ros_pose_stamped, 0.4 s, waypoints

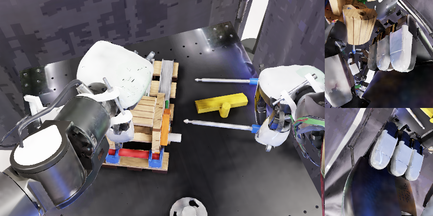R 401 -168 111, 13 50 -86, -91 40 10, 11, tips 33 88 68, 33 51 73, 25 75 6, 39 75 -6, 52 74 -22. L 474 41 166, 5 -31 -95, 89 -42 18, 45, tips 22 -103 71, 21 -32 73, 23 -72 9, 39 -70 -3, 56 -67 -12. Camera 171 74 698, 47 -14 -87, -29 -96 0
right_pose: {position: {x: 0.4007, y: -0.1682, z: 0.1111}, orientation: {x: -0.518, y: 0.813, z: 0.183, w: 0.195}}
right_gripper: {position: 0.0107}
right_thumb: {thumb_x: 0.0333, thumb_y: 0.0879, thumb_z: 0.0685}
right_index: {index_x: 0.0333, index_y: 0.0514, index_z: 0.0732}
right_middle: {middle_x: 0.0246, middle_y: 0.0748, middle_z: 0.0062}
right_ring: {ring_x: 0.0394, ring_y: 0.0751, ring_z: -0.0061}
right_little: {little_x: 0.0522, little_y: 0.0742, little_z: -0.0223}
left_pose: {position: {x: 0.4744, y: 0.0406, z: 0.1658}, orientation: {x: 0.841, y: 0.516, z: -0.063, w: 0.148}}
left_gripper: {position: 0.0452}
left_thumb: {thumb_x: 0.0221, thumb_y: -0.1033, thumb_z: 0.0708}
left_index: {index_x: 0.0210, index_y: -0.0321, index_z: 0.0735}
left_middle: {middle_x: 0.0227, middle_y: -0.0722, middle_z: 0.0088}
left_ring: {ring_x: 0.0393, ring_y: -0.0705, ring_z: -0.0032}
left_little: {little_x: 0.0558, little_y: -0.0671, little_z: -0.0122}

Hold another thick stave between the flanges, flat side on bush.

right_pose: {position: {x: 0.4007, y: -0.1683, z: 0.1111}, orientation: {x: -0.517, y: 0.813, z: 0.183, w: 0.194}}
right_gripper: {position: 0.0000}
right_thumb: {thumb_x: 0.0333, thumb_y: 0.0881, thumb_z: 0.0685}
right_index: {index_x: 0.0333, index_y: 0.0513, index_z: 0.0733}
left_pose: {position: {x: 0.4800, y: 0.0381, z: 0.1603}, orientation: {x: 0.828, y: 0.539, z: -0.065, w: 0.142}}
left_gripper: {position: 0.0000}
left_thumb: {thumb_x: 0.0220, thumb_y: -0.1041, thumb_z: 0.0710}
left_index: {index_x: 0.0209, index_y: -0.0314, index_z: 0.0736}
left_middle: {middle_x: 0.0228, middle_y: -0.0722, middle_z: 0.0088}
